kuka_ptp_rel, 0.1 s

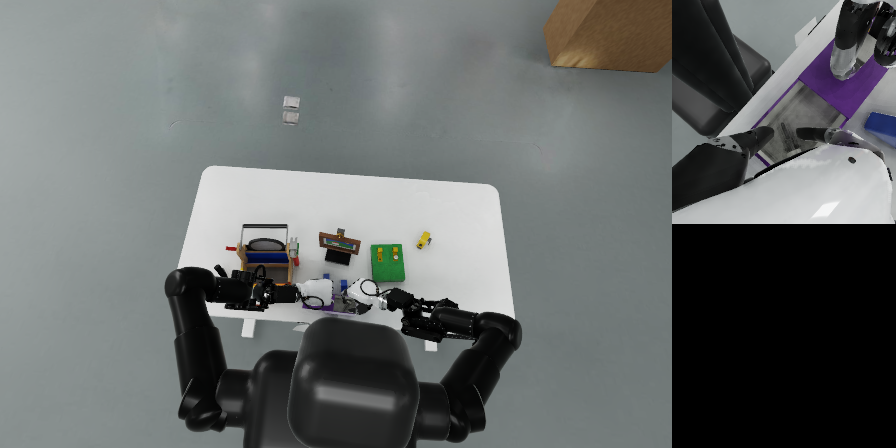R joints 49 -32 -7 94 -96 -6 -9, 273 -40 40, -34 49 -80, 80 60 3, 19, tips -19 119 200, -20 165 220, -32 110 174, -53 115 167, -72 125 156. L joints -71 21 30 -89 130 13 5, 286 56 57, -5 4 -100, 4 -100 -4, 25, tips 30 113 189, 33 175 200, 39 126 148, 60 131 142, 82 134 135. Camera 37 5 1247, 41 0 -91, 4 -100 1

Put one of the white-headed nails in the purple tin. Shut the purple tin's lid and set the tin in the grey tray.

R: PTP_REL {A1 1.91, A2 -2.09, A3 0.06, A4 -0.46, A5 -0.12, A6 1.78, A7 3.28}
R: GRIP(27.3)
R: SET_thumb({thumb_x 0.1, thumb_y -1.0, thumb_z 0.5})
R: SET_index({index_x 0.1, index_y 1.2, index_z 0.1})
L: GRIP(0.4)
